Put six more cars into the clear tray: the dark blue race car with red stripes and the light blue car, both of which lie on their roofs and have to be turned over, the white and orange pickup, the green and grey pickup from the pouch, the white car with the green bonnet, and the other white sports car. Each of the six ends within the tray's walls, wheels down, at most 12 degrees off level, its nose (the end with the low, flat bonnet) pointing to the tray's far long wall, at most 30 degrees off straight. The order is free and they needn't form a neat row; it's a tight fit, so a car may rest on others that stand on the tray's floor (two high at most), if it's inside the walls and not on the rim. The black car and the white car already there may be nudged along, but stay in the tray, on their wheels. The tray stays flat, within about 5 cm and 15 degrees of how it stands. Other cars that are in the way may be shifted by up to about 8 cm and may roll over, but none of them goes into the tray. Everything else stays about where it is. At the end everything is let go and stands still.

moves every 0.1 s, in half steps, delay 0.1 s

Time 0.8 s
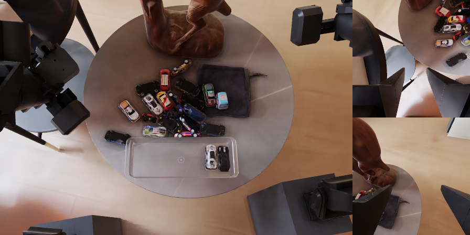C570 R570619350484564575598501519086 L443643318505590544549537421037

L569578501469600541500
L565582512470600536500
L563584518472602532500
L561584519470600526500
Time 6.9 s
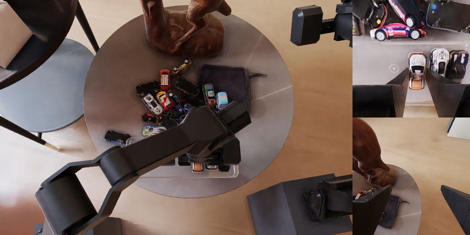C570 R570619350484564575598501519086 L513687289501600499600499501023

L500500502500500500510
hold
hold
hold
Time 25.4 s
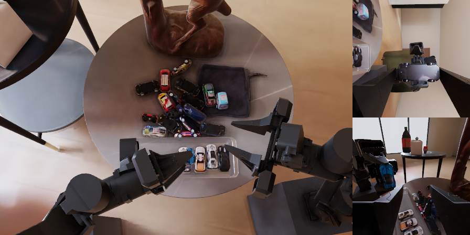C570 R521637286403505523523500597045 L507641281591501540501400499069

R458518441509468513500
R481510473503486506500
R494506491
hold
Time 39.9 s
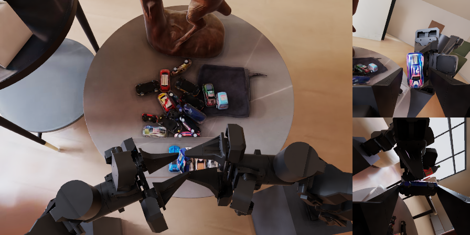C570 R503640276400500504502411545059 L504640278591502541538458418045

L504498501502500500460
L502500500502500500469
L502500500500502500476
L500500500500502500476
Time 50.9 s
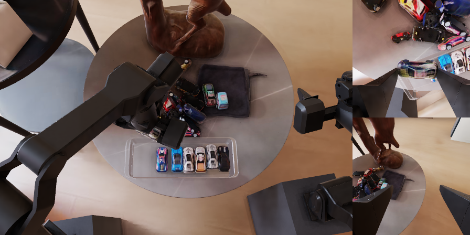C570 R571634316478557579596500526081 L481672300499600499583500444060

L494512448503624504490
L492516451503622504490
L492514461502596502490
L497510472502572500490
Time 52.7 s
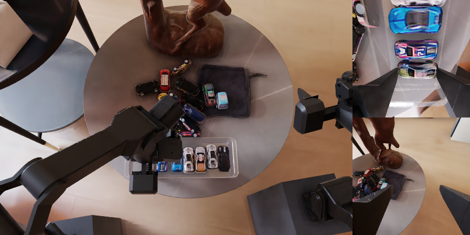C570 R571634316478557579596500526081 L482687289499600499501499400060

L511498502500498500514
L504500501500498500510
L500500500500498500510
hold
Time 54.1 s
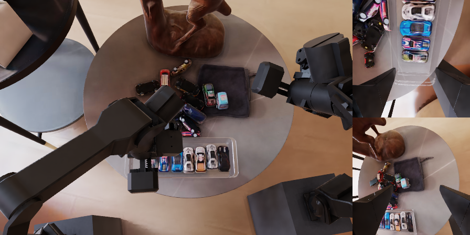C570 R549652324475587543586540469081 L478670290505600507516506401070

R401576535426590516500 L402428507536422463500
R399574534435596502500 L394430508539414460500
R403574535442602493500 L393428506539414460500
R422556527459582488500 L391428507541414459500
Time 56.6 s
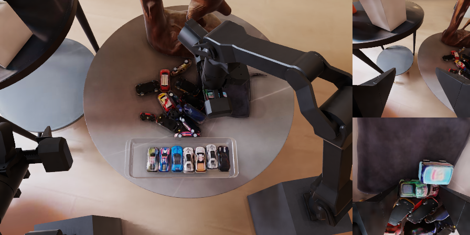C570 R522685334500600499516499401064 L429636293493558581600500508070

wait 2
R500484500
R500468498
R500440498500498500490
R499418496502496500490
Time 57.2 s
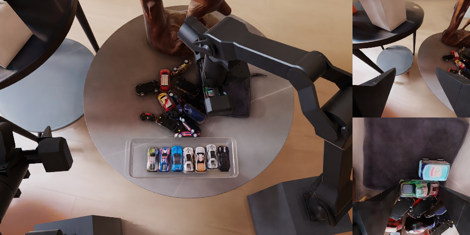C570 R522680334500600499516499401064 L429636293493558581600500508070

R482432481502464500490
R465458464502432500490
R445482449502402498490
R437492439502386498490
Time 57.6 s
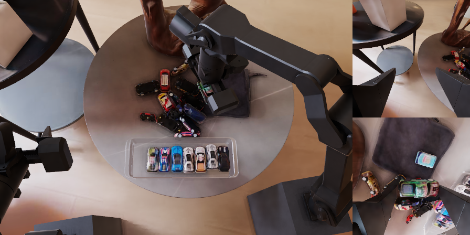C570 R515669328500600499553499415064 L429636293493558581600500508070

R434496433502378498490
R436496435502376498490
R435498437502378498490
R435498437504380499490
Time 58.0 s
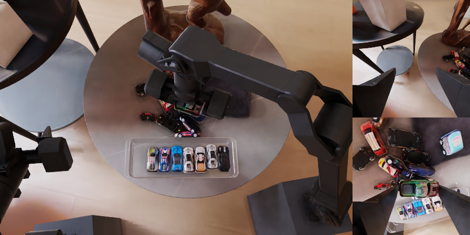C570 R502669315501600499599499485064 L429635293493558581600500508070

R435506437504382499490
R437510437504380499490
R437514437502382498490
R437514439502382498490
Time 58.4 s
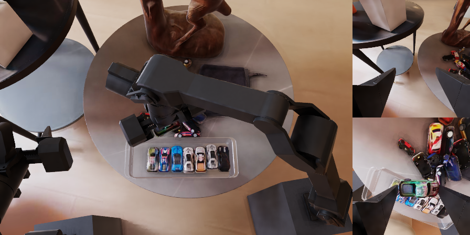C570 R489671302500600499577500564064 L429635293493558581600500508070

R435514437502384500490
R435514437504384499490
R450510453504410499490
R465508464502434500490
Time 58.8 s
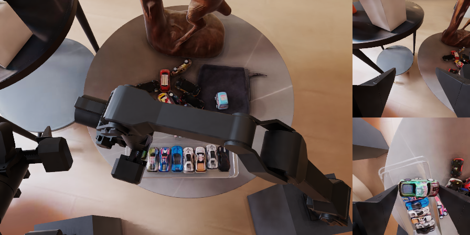C570 R477674289501600499507501600064 L429635293493558581600500508070

R485504485500470500490
R493502497500490500490
hold
hold
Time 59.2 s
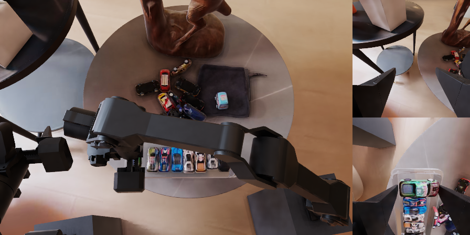C570 R475675288501600499499501600064 L429635293493558581600500508070

hold
hold
R502514500
R502532502
R502544502
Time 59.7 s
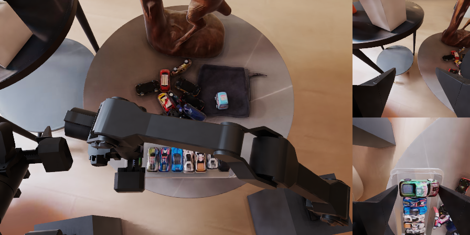C570 R476678288501600499499501600064 L429635293493558581600500508070

R500546502
R500532502
R500518500
R500506500500498502514
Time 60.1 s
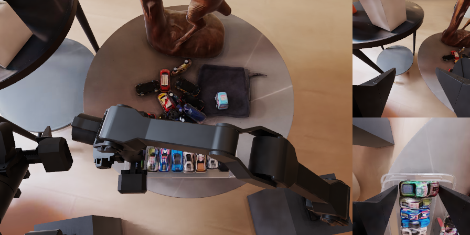C570 R476684288501600499499501600064 L429636293493558581600500508070

R502504500500498500509
R500500500500500500508
hold
hold
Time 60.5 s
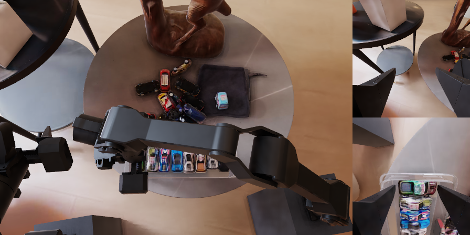C570 R476684288501600499497501600071 L429636293493558581600500508070

hold
hold
R500482500
R502466500
R507440503
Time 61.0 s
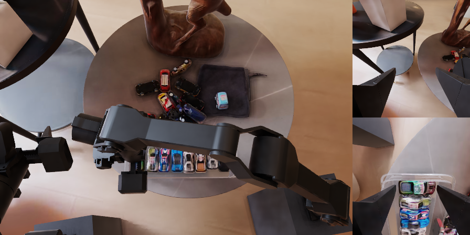C570 R475681288500600499498501600071 L429636293493558581600500508070

R513420504501502504500
R550426515505506515500
R584442524507512525500
R615458535510518531500
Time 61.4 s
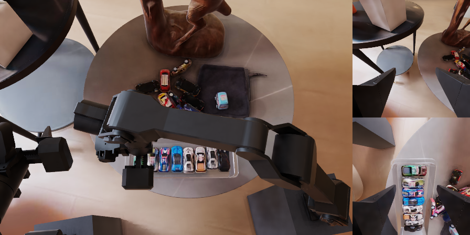C570 R485668291492600502502499600071 L429636293493558581600500508070

R621456538511522535500
R628454538515526534500
R628456538514526532500
R628456538516530531500
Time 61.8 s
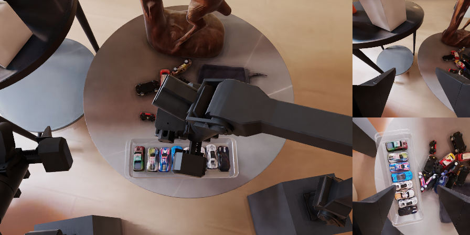C570 R510658299470595514520492598071 L429636293493558581600500508070

R630456540518534531500
R630456538522540530500
R630454538524544530500
R632454540526550528500
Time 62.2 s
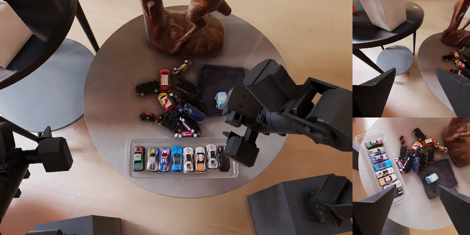C570 R535648306457583537547486587071 L429636293493558581600500508070

R632452540527554523500
R632452538528558521500
R632452538532562518500
R605462529527552513500
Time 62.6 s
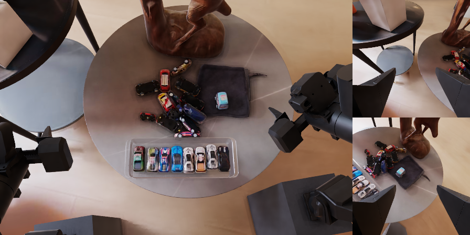C570 R562639315468566568580481556071 L429636293493558581600500508070

R575472520520538508500
R536486509509518504500
R513496504502506500500
hold
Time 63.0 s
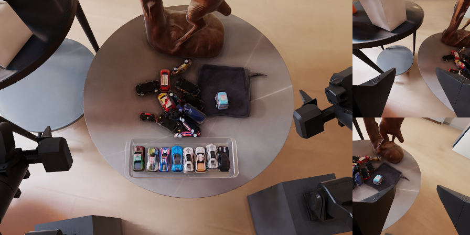C570 R571635318478558578589479541071 L429636293493558581600500508070

hold
hold
hold
hold
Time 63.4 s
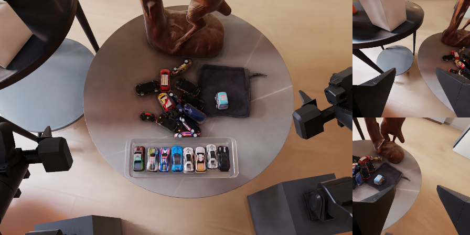C570 R571635318478558578589479541071 L429635293493558581600500508070

hold
hold
hold
hold
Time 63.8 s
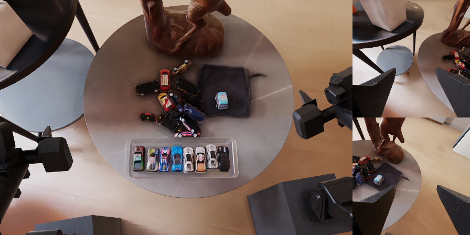C570 R571635318478558578589479541071 L429635293493558581600500508070

hold
hold
hold
hold
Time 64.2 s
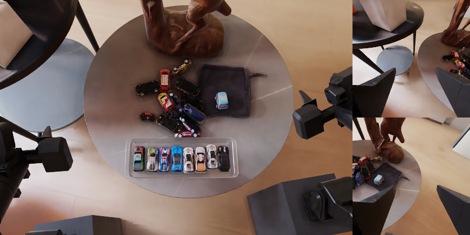C570 R571635318478558578589479541071 L429635293493558581600500508070

hold
hold
hold
hold
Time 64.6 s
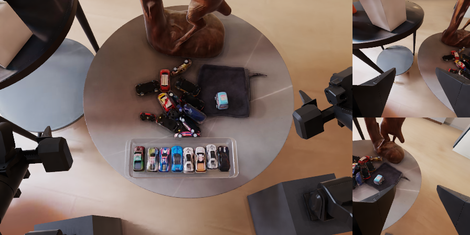C570 R571635318478558578589479541071 L429635293493558581600500508070

done
